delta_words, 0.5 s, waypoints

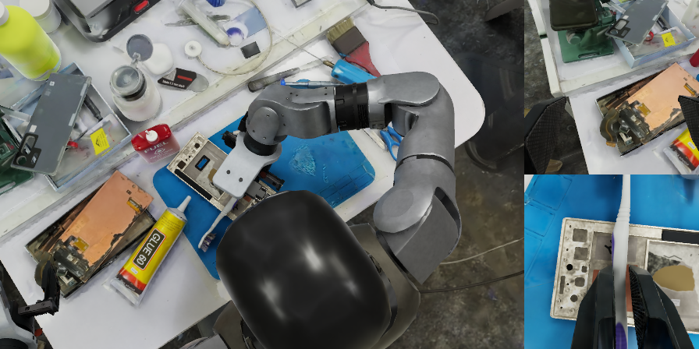R -34 984 160, -30 81 -50, -84 1 53, 9. L -312 834 28, -18 59 79, 97 -2 24, 82. Camera 1007, 0 98 19, 100 0 0

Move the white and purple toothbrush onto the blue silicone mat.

R down 1 near 3 tipaway 0 open 21 L right 0 tipaway 0
